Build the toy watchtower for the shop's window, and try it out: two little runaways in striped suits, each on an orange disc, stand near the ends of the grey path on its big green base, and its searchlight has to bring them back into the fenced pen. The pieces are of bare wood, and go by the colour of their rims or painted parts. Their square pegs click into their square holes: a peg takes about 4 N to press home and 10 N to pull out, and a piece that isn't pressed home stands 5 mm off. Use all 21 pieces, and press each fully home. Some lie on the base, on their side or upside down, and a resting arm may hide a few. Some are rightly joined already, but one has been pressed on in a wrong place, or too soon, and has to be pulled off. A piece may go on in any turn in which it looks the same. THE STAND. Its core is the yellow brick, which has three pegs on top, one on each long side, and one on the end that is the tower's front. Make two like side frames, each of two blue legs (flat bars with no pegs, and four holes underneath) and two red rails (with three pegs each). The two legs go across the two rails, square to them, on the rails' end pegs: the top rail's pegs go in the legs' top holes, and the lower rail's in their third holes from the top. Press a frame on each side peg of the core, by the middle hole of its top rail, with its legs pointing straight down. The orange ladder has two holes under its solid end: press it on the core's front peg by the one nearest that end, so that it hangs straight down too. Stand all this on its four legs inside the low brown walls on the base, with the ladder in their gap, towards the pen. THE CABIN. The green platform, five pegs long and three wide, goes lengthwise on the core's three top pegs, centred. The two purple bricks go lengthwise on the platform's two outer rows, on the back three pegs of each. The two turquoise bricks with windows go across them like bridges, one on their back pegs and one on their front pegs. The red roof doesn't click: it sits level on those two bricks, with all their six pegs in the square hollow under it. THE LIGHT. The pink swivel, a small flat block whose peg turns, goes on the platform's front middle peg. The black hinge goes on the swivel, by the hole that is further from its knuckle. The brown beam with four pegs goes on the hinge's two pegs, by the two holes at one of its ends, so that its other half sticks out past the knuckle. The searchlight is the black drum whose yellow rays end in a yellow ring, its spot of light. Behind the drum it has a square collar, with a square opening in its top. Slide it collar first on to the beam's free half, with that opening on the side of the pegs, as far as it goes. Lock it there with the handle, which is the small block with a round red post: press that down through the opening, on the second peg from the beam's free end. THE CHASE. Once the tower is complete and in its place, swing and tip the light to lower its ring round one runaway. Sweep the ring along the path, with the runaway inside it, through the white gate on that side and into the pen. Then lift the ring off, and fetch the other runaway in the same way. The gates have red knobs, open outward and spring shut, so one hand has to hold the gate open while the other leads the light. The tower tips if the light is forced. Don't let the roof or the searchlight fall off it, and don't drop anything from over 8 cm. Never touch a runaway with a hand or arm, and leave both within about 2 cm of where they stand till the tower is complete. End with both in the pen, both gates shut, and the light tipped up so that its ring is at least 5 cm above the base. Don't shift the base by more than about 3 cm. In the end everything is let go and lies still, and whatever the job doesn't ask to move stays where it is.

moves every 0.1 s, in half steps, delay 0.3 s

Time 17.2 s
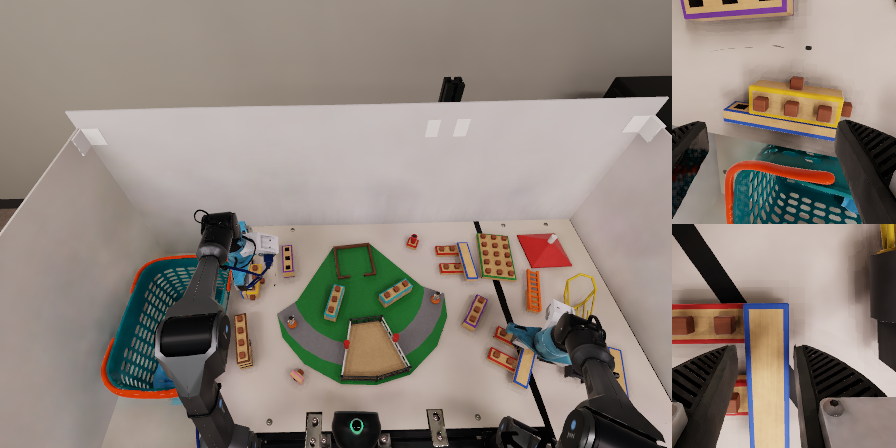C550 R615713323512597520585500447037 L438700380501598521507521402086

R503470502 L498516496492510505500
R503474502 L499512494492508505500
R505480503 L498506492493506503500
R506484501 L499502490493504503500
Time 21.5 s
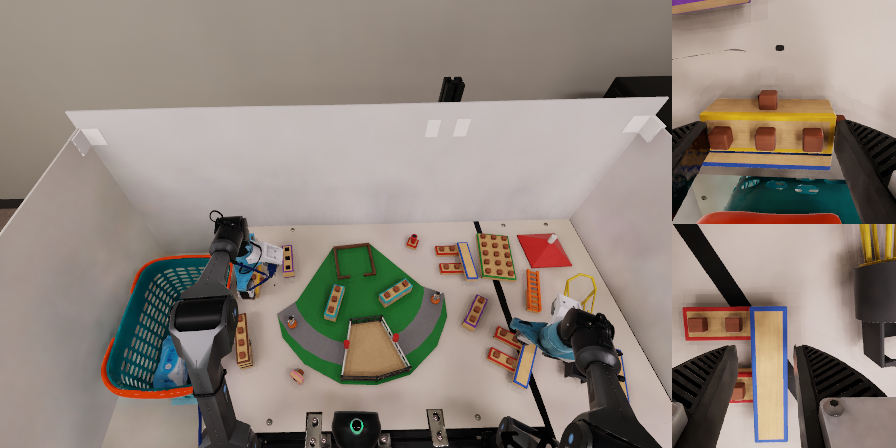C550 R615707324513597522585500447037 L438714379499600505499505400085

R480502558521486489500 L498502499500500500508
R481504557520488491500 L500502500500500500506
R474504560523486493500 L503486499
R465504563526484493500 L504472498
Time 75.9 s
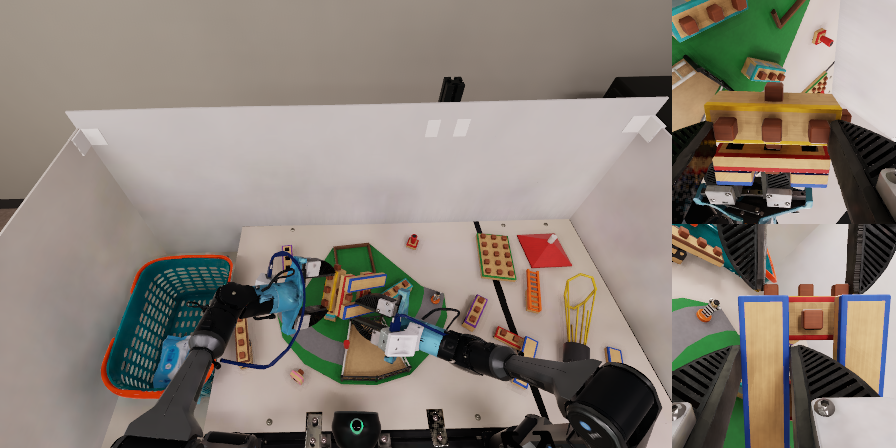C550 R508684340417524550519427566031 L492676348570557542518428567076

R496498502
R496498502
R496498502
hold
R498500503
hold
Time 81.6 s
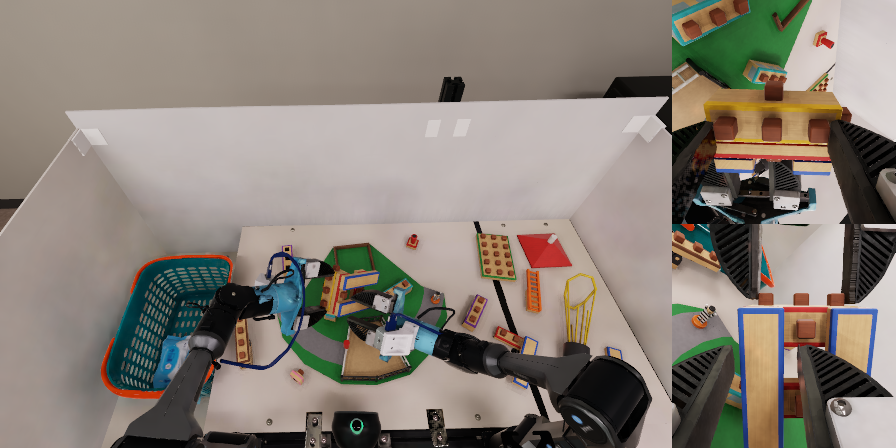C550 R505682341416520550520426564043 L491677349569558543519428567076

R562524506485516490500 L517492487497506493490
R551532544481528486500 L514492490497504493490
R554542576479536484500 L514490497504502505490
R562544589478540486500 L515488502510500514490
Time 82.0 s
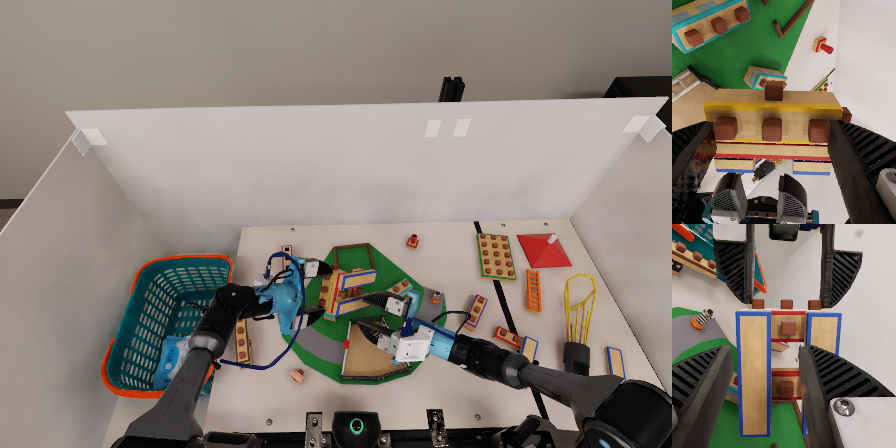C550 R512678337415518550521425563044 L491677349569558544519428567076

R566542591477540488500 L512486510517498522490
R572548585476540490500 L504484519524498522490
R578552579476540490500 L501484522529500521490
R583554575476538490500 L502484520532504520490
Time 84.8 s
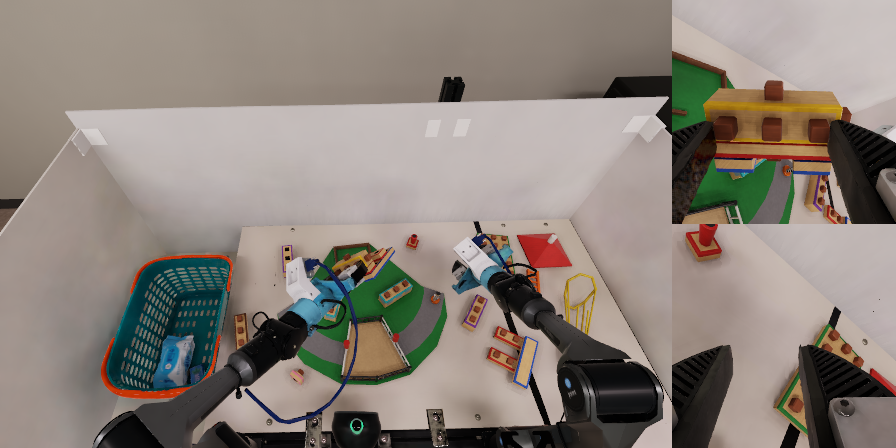C550 R588697382502566575578452540044 L505671359553534578566426486075

R569550473470536514500 L524462515543514503490
R572550467467538515500 L527460517546516503490
R581552461463542517500 L532456520554516501490
R583552455462544519500 L537454521555516499490
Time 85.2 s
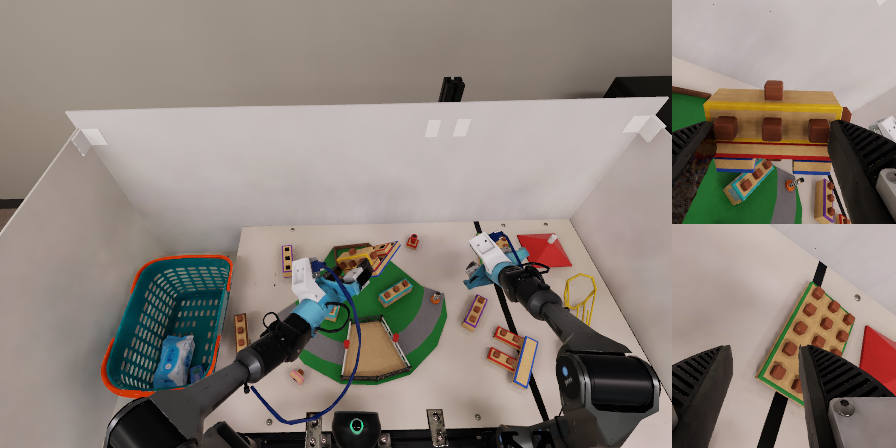C550 R599700381511573568585458531044 L507669361556523580568433471075

R575552448463546522500 L534454517553524495490
R570550445463546524500 L532454513549530493490
R562546439464546527500 L526458504536526492490
R555544438464544527500 L522460495524518492490
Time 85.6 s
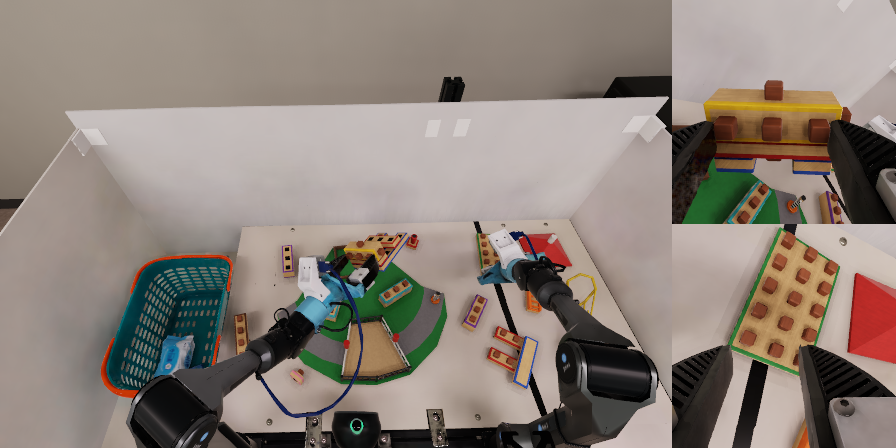C550 R611703377519581556592466518044 L511667365562507578567442453075

R548542435465544530500 L514464492517510492490
R540540436466542531500 L509468494513506494490
R521536447472530525500 L509472494511506493490
R513532449474526526500 L509472494510506495490
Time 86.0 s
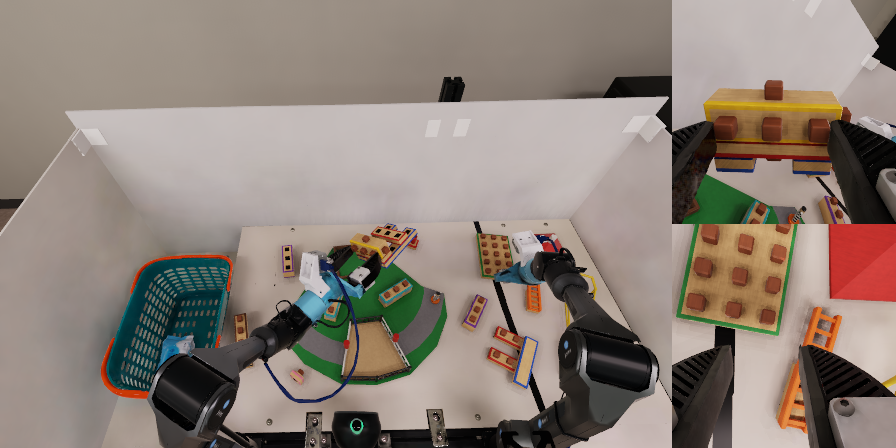C550 R624706370521590538598478498044 L514665367569496572561449439075

R509530451475526525500 L508476495509504496490
R509528451477526526500 L504484498507502497490
R504526460479520522500 L501492498
R499524464480518521500
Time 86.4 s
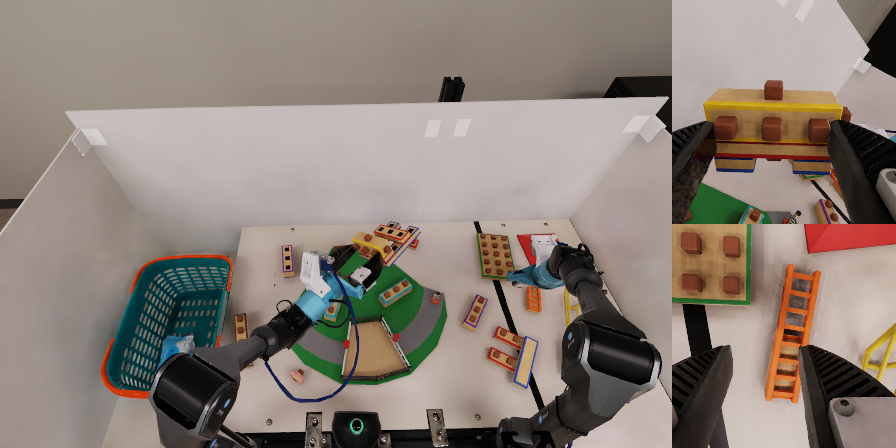C550 R629707365518594529598486487044 L515663366570493571559450436075

R495524466480516521500
R493522465482516522500
R493522465482516522500
R493522465482516522500
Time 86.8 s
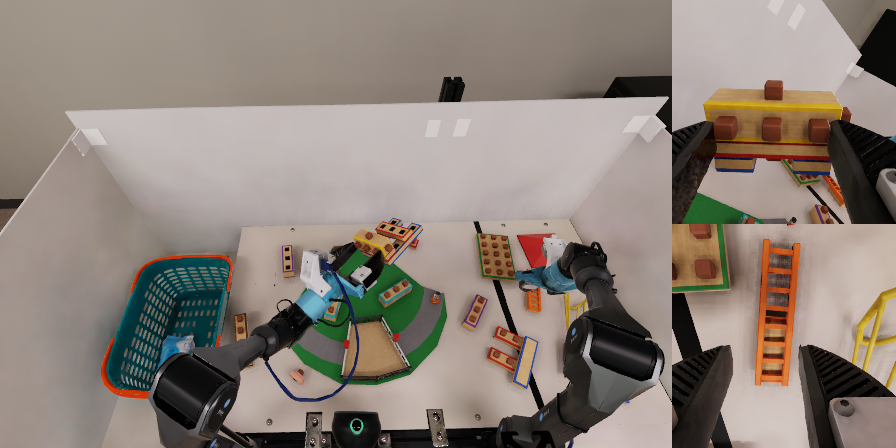C550 R632708361514596523597491478044 L515661366571491570558451435075

R492522467483516520500
R489520472484512518500
R486520477486508515500
R484520480487506513500
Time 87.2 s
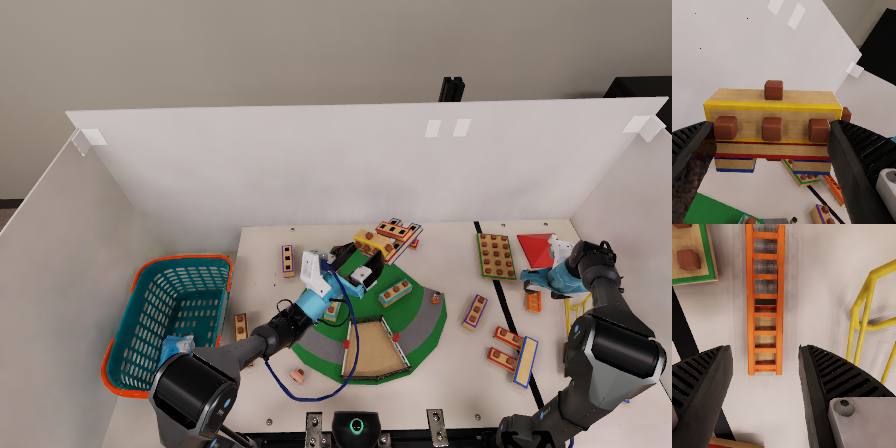C550 R634708359510598519596495472044 L515661366571491570558451435075

R483520482487504513500
R483520482487504513500
R483520482488504511500
R486516484491504511500
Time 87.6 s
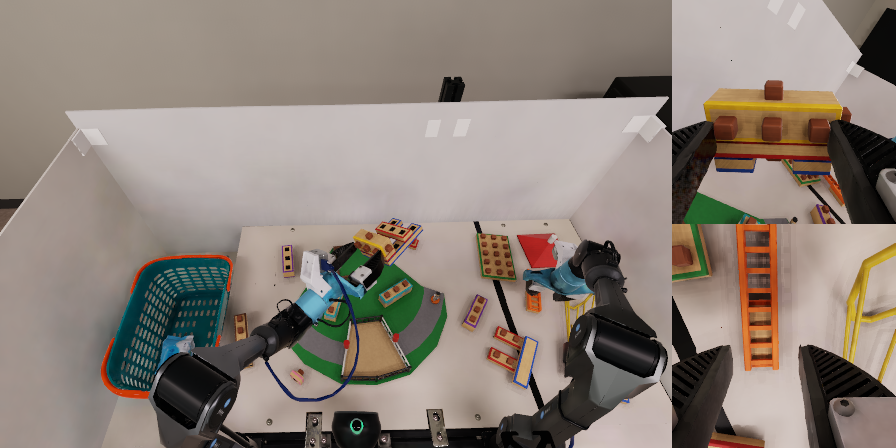C550 R634708358509598517595497470044 L515661366571491570558451435075

R490510489494504506500
R494506494
hold
hold
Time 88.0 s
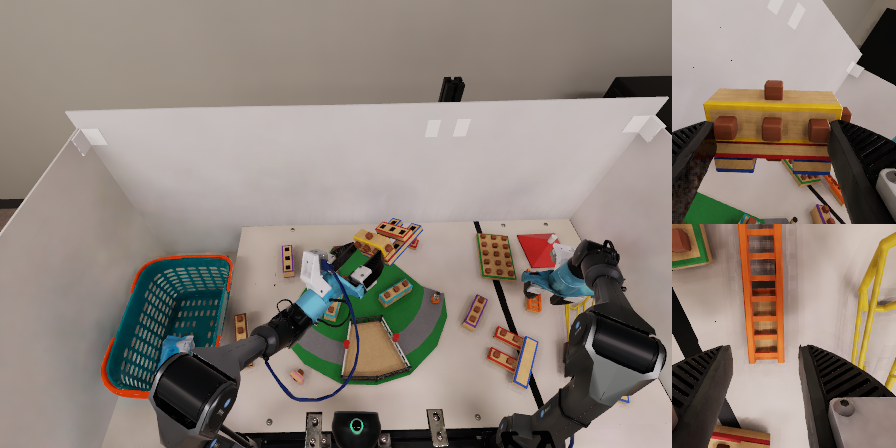C550 R633710356505599513595499468044 L515661366571491570558451435075

hold
R498518503500496500500
R497532508
R497532508
R497534505500496500500
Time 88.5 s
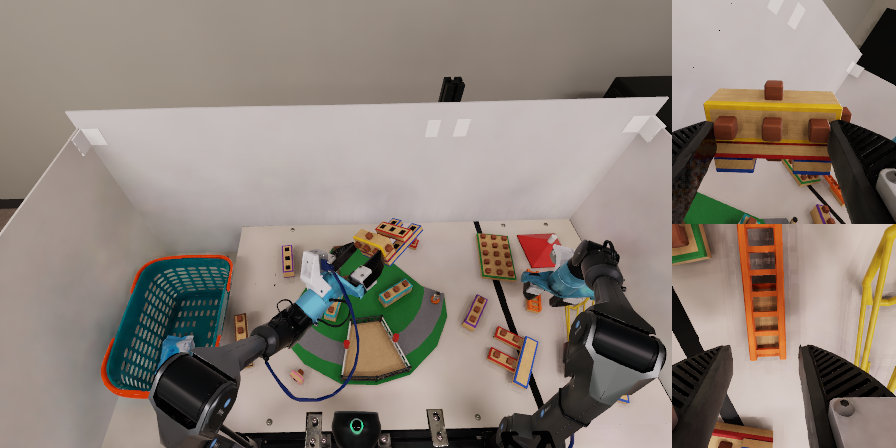C550 R632710355504599512594500467044 L515661366571491570558451435075

R498530503
R496530502
R496526502
R496524502
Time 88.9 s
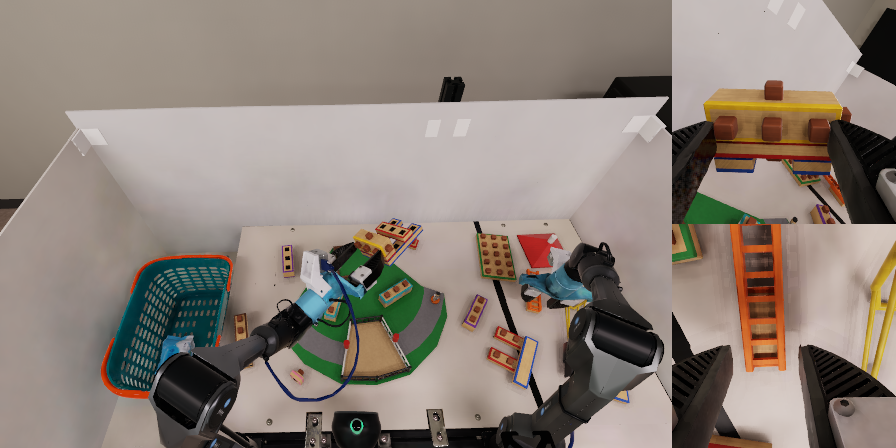C550 R633715356504599511594500467044 L515661366571491570558451435075

R496524502
R496522502
R496518502
R494516501
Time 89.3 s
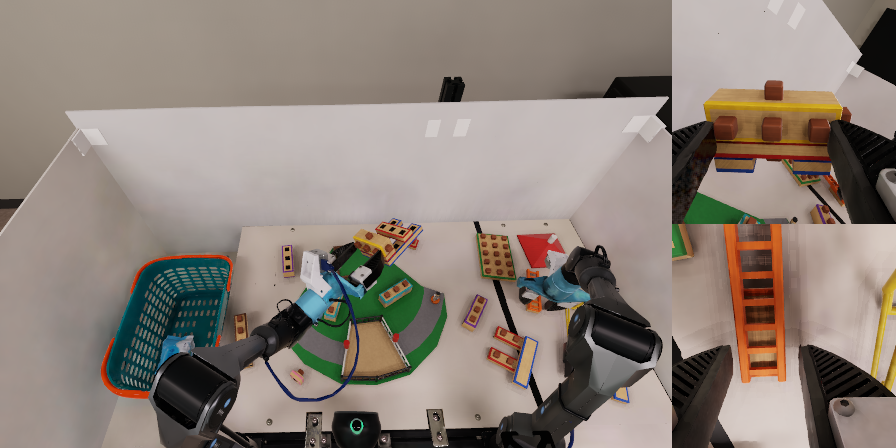C550 R633719356504599511595500467044 L515661366571491570558451435075

R494512501
R494508501
R496506500
R496506500
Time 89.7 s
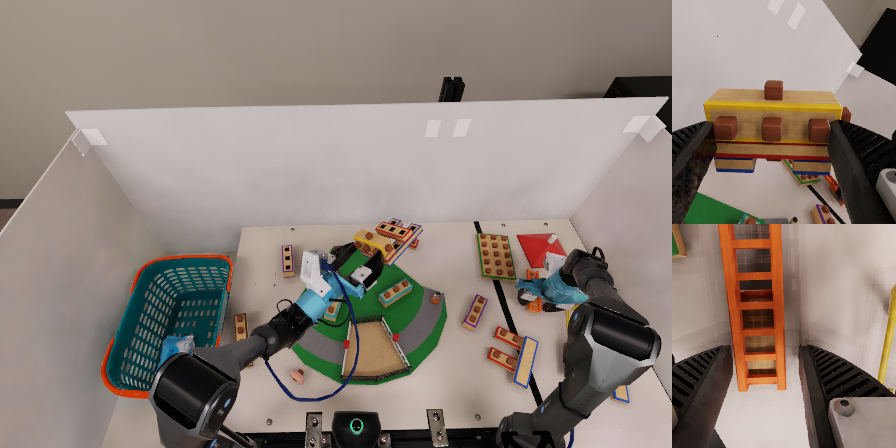C550 R633720356504599511595500467044 L515661366571491570558451435075

R497504501503496499460
R499502502503498499460
R499500502500498500469
R500500500500500500470
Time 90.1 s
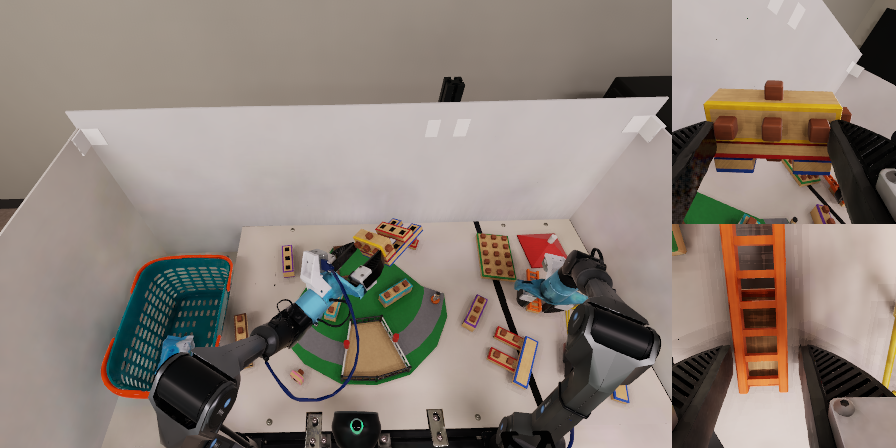C550 R632721356504599511595500468038 L515661366571491570558451435075

R500498500500500500470
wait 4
R494468501506502506490
R488438500510506511490
R453416499514508518490
R426404498518508521490
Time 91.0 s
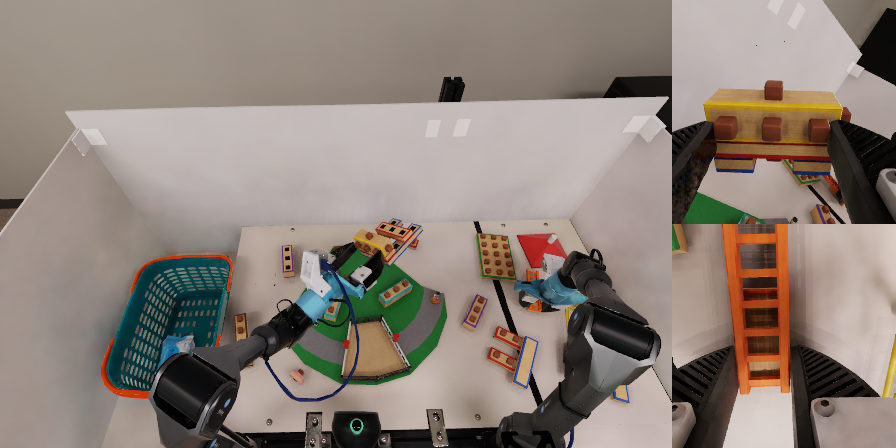C550 R632721356503599512595501469031 L515661366571491570558451435075

R401408497520508524490
R387418493518510528490
R379426490517510530490
R379426490518512532490
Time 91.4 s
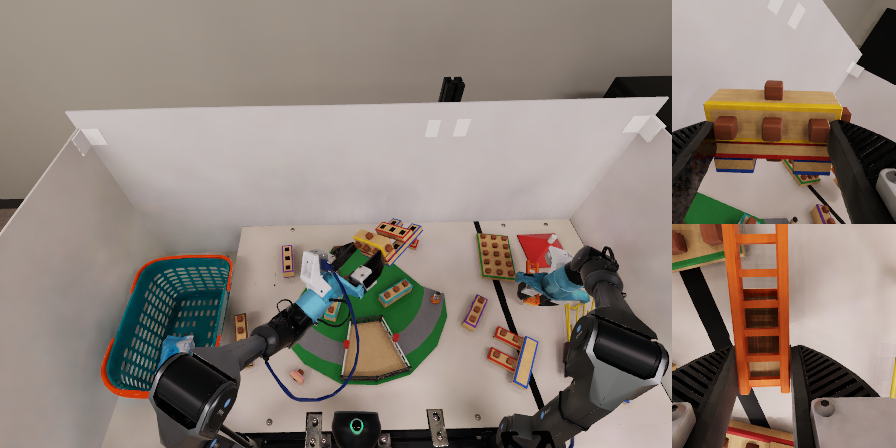C550 R624709357495598520593512466031 L515661366571491570558451435075

R380424491519512531490
R380422491520512532490
R379422493520512532490
R379422493520512532490
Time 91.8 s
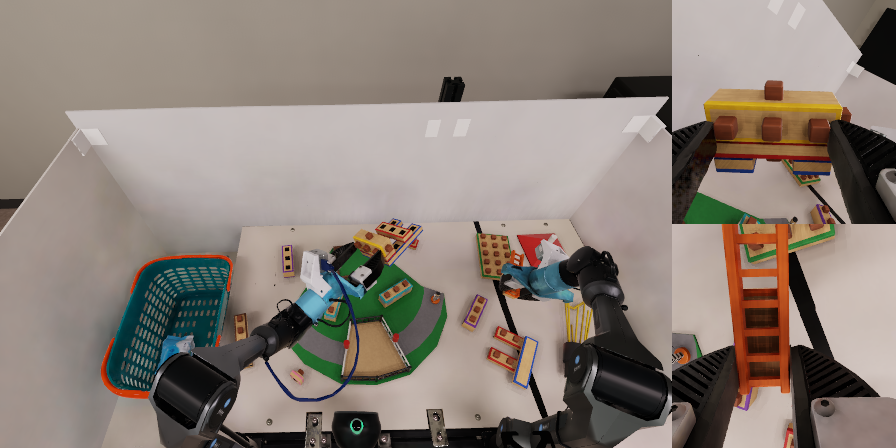C550 R605696356482593532588530464031 L515661366571491570558451435075

R382424492518512532490
R386422494519514531490
R386420497520514532490
R388420498523514531490
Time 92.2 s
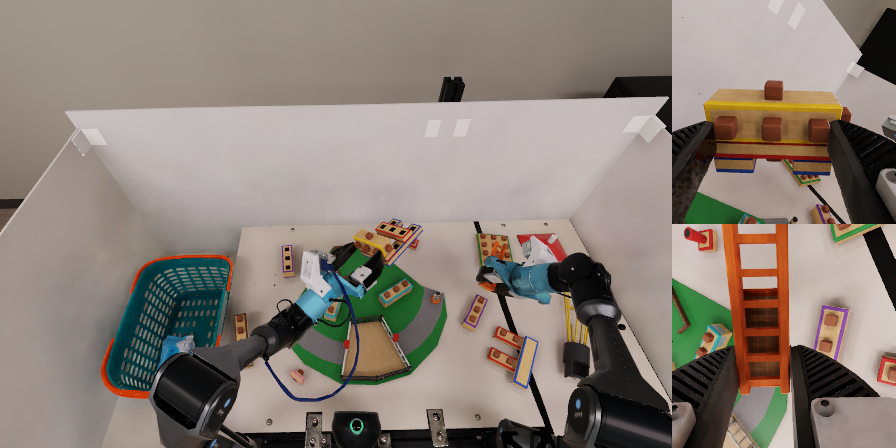C550 R583682355468583545579550463031 L515661366571491570558451435075

R390420499523514531490
R392420499521516530490
R394418500521516530490
R396416501521516530490
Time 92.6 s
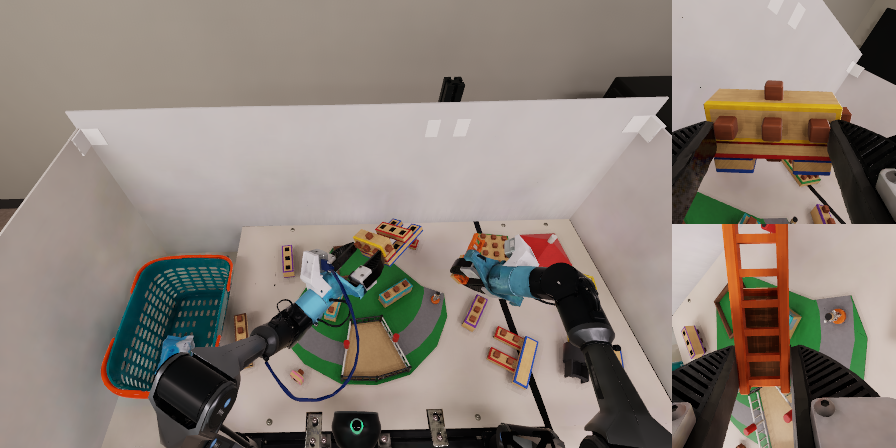C550 R566671354460573554569564465031 L515661366571491570558451435075

R404422503520514524490
R409426506519512522490
R434442515517510518490
R458458521515510514490
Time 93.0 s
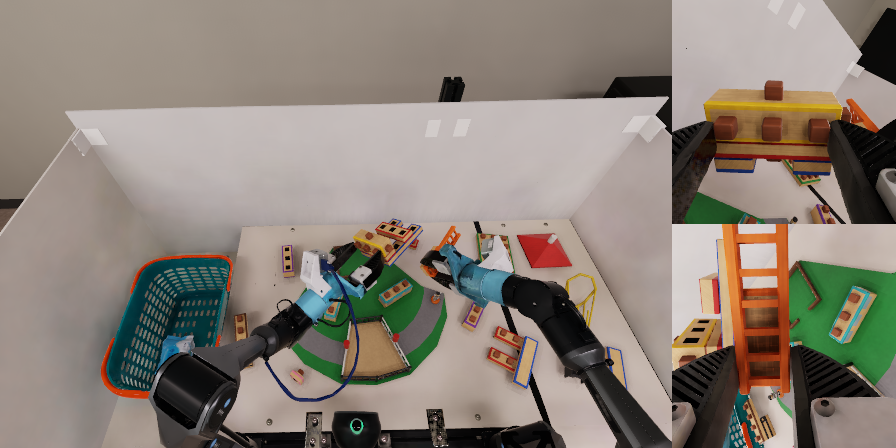C550 R544659353452559565554578468031 L515661366571491570558451435075

R475478525511508509490
R482484522510506506490
R484486518510504504490
R485488517508502505490
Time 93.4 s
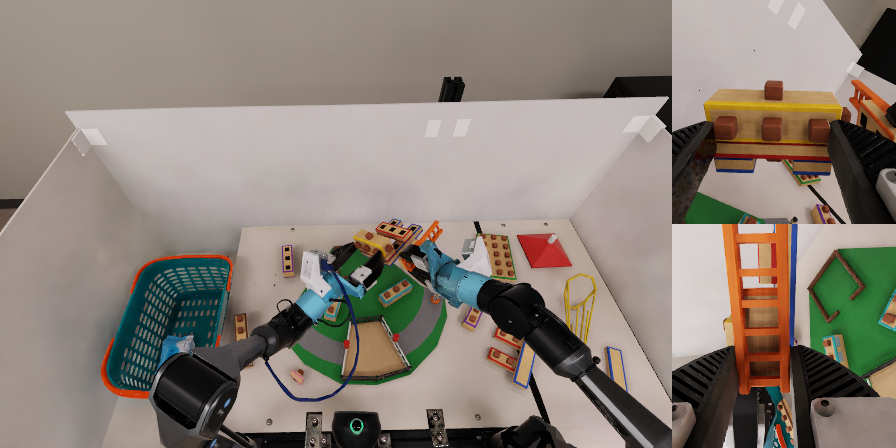C550 R534653354451551570545584471031 L515661366571491570558451435075

R485492517508502505490
R485494517508502503490
R490498512506502501490
R496498510
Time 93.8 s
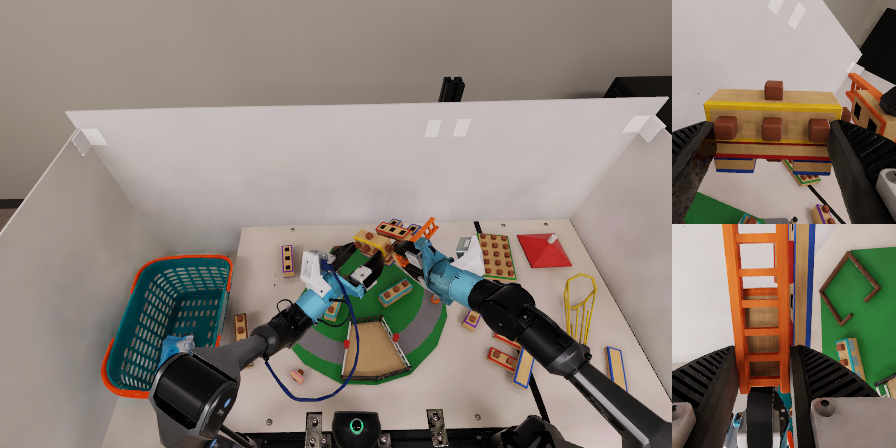C550 R532652355450548572543586472031 L515661366571491570558451435075

R500496507
R500496507
R500498507
R500496507
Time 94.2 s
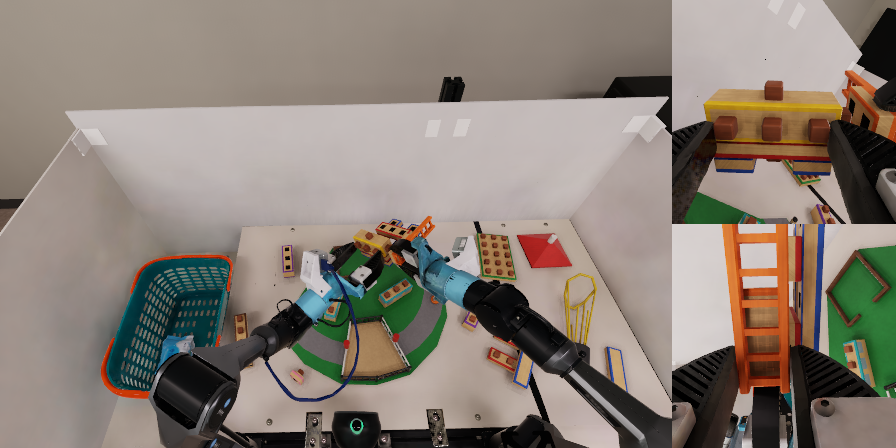C550 R530652356450546574541587473031 L515661366571491570558451435075

R501498506
hold
hold
hold
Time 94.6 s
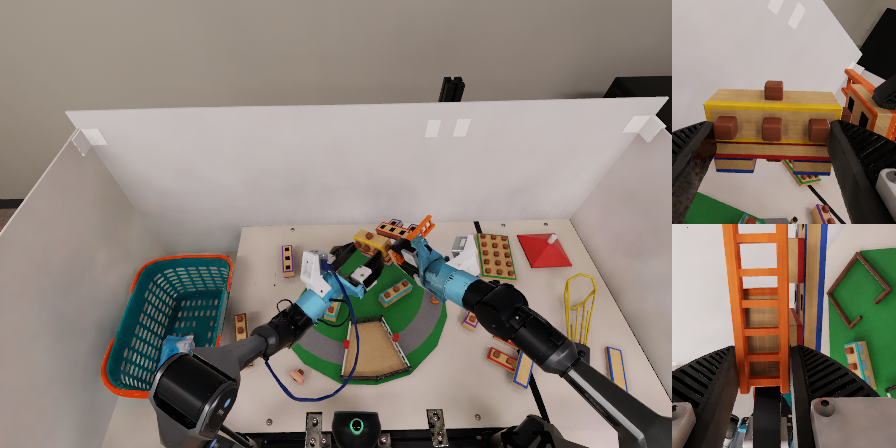C550 R530652357450545574541587474031 L515661366571491570558451435075

hold
R499498502498502499490
R496494502496502500490
R497496505
R496494502
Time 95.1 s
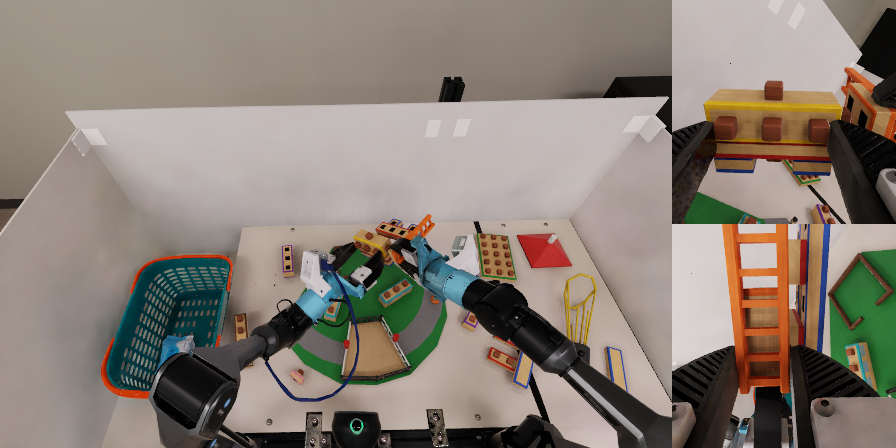C550 R530652357450545574541587475031 L515661366571491570558451435075

R496494502
R494494501
R493494503
R493494503
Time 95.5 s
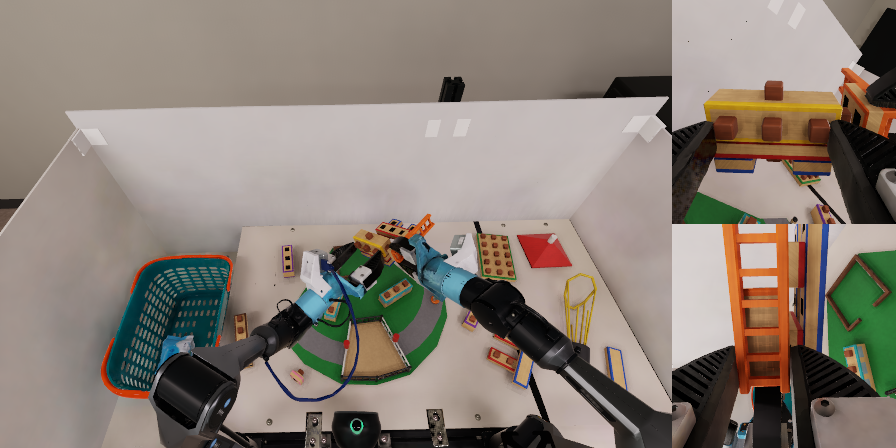C550 R530652358452546574542587473031 L515661366571491570558451435075

R496492502
R497490501
R497490501
R498490499
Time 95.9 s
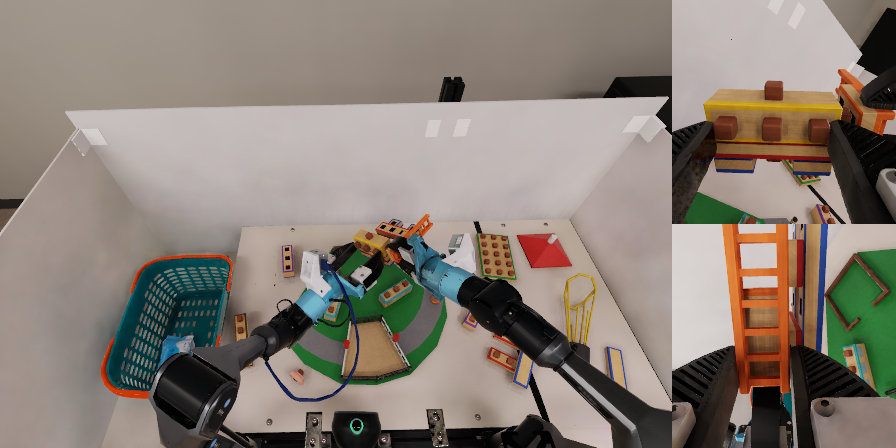C550 R529653359452547574542586472031 L515661366571491570558451435075

R498488499
R498490499
R498494499
hold
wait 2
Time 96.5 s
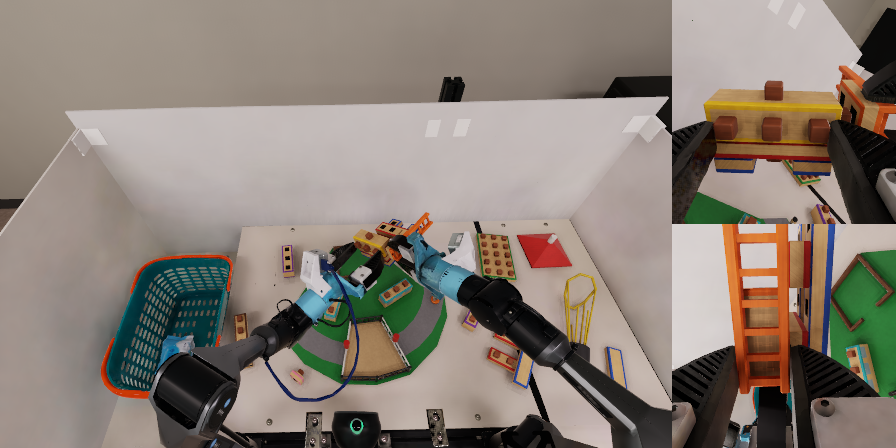C550 R529652359451546574541587473031 L515661366571491570558451435075

hold
hold
hold
R501498494501500503490
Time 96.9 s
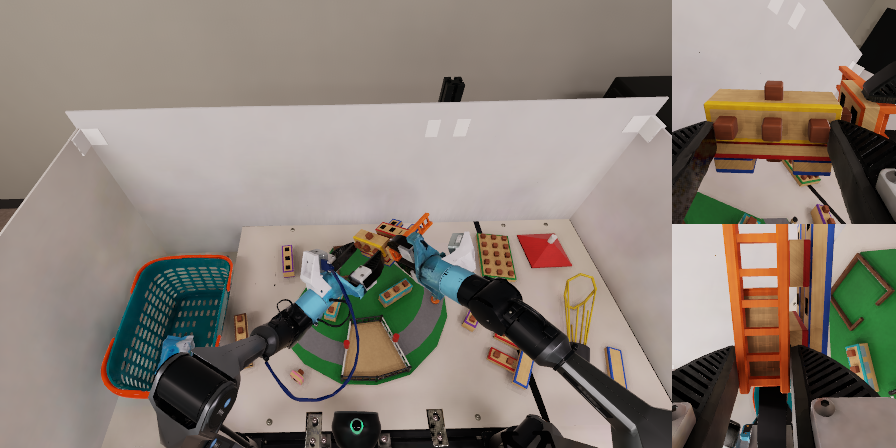C550 R529652359451547574541587472031 L515661366571491570558451435075

R502496489502500504490
R503496488
R501500491
R500504500
R498506503
R498504503
R497508505
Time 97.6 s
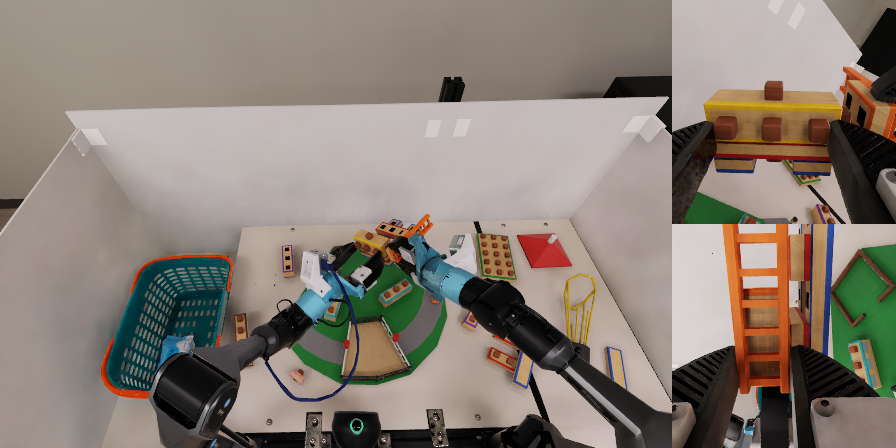C550 R529651357451546574540587472031 L515661366571491570558451435075

R497510505
R497510505
R498508503
R498508503
